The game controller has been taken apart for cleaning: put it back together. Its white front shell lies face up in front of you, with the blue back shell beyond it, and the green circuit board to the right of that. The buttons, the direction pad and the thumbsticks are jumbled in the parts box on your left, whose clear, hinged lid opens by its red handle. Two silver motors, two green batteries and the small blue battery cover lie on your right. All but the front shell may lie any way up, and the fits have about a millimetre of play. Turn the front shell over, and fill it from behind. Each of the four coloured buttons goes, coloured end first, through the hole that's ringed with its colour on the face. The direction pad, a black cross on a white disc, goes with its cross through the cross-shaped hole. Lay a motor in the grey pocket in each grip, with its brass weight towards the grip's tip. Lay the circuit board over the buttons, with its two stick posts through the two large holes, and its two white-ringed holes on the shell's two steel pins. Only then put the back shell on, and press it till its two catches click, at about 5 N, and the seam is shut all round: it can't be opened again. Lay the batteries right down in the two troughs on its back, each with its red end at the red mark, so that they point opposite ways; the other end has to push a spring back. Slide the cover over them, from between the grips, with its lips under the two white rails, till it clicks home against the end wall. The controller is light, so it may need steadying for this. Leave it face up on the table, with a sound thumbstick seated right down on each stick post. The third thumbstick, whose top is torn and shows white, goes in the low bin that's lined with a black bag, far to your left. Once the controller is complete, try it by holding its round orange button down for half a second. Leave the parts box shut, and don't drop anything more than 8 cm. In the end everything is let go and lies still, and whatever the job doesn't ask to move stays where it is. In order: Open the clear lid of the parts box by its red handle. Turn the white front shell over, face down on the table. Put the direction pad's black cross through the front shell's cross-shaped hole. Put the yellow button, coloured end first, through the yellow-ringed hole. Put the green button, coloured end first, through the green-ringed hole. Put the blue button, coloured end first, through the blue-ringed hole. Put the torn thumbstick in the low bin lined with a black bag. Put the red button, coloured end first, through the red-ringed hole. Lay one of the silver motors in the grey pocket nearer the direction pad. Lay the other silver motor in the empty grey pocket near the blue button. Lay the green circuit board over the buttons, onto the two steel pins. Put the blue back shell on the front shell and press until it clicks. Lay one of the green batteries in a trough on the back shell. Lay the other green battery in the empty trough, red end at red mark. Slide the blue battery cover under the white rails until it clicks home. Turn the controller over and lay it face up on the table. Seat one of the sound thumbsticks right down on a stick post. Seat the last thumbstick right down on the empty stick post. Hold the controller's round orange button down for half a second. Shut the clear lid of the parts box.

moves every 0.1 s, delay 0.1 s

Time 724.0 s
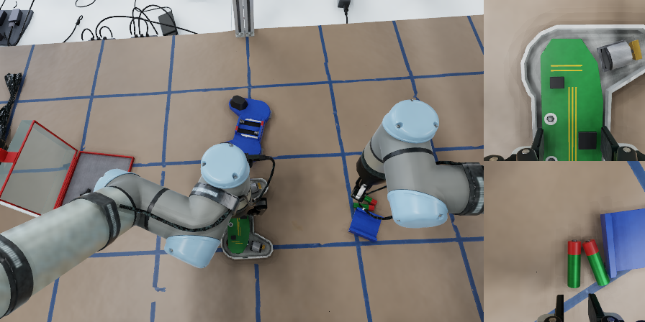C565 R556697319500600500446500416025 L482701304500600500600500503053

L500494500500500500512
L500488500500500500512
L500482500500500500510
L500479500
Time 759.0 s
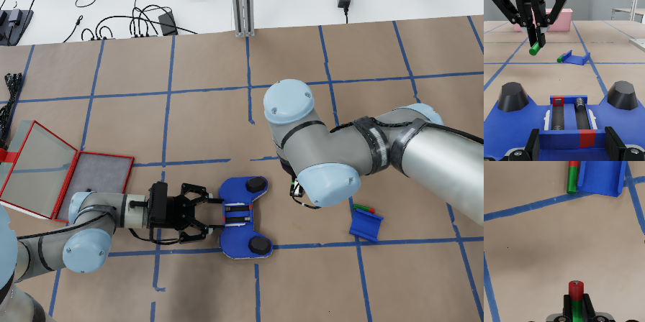C565 R518685317520598494480499402013 L475694304595531503503499400062

R408509472500480488490
R420509471501483490490
R436508474501486492490
R455506481501491494490
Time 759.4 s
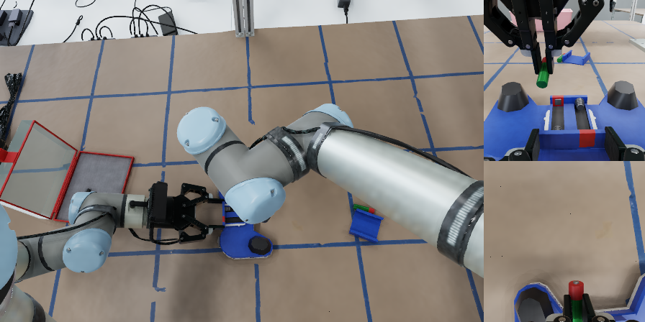C565 R495687311530595499497500400013 L475694304595531503503499400062

R473504487500494497490
R486503493500497498490
R494502496
R497502498
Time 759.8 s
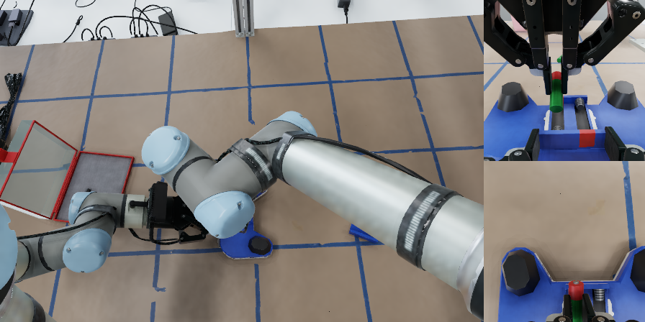C565 R486688307534594501503500400013 L475694304595531503503499400062

R499502499
hold
hold
hold
